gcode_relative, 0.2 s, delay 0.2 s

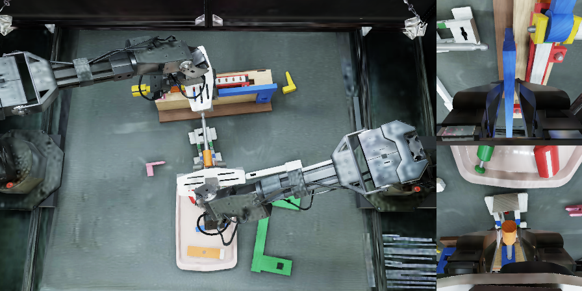R 11 -3 73, 54 9 -84, -11 99 3, 19. L 179 -16 111, 3 -25 -97, 99 12 0, 12. Camera -180 -17 993, 25 -1 -97, 1 -100 1

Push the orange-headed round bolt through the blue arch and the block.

T1 G91 G1 X4.9 Y0.3 Z-2.2 A0.2 B-0.4 C-0.3 S0.0
T2 G91 G1 X0.0 Y0.0 Z0.0 A0.0 B0.0 C0.0 S0.0
